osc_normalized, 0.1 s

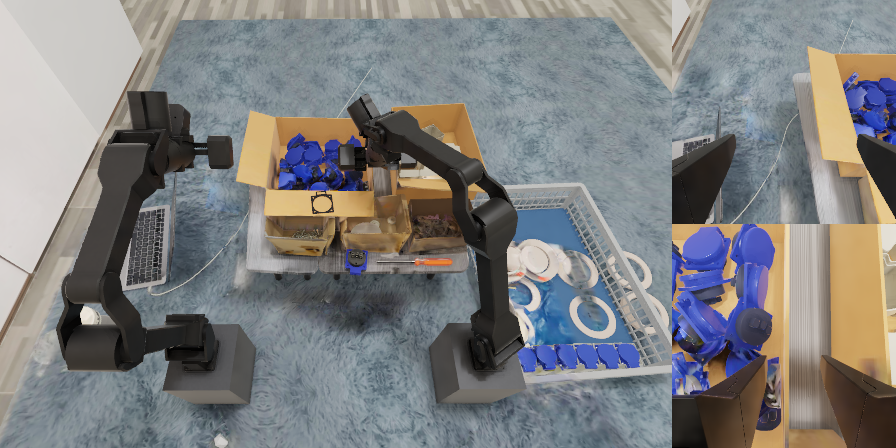R 447 -82 119, 48 -1 -88, 2 -100 2, 37. L 350 306 277, 77 -1 -64, -2 -100 -1, 86. Camera -197 15 822, 55 0 -84, 0 -100 0

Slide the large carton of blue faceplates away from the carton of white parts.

[0.003, 0.005, -0.007, 0.000, 0.000, 0.000, 0.13, 0.000, 0.000, 0.000, 0.000, 0.000, 0.000, -1.00]
